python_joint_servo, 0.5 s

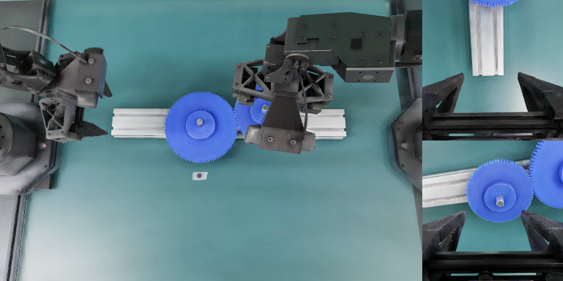R joints -9 7 11 0 72 -91, 59 -97 130, 1 -1 -100, 14 99 -1, 73. L joints 22 -30 56 -14 44 31, 53 228 111, -3 -38 -92, -100 2 3, 73. Camera -140 -4 682, 23 4 -97, 0 -100 -4
right.servo_j([-0.157, 0.131, 0.196, 0.003, 1.264, -1.590])
right.gripper.move(0.073)
left.servo_j([0.375, -0.522, 0.979, -0.251, 0.766, 0.539])
left.gripper.move(0.073)

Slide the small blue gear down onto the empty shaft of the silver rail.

right.servo_j([-0.161, -0.069, 0.298, 0.007, 1.347, -1.593])
right.gripper.move(0.074)
left.servo_j([0.388, -0.584, 0.943, -0.236, 0.851, 0.522])
left.gripper.move(0.074)
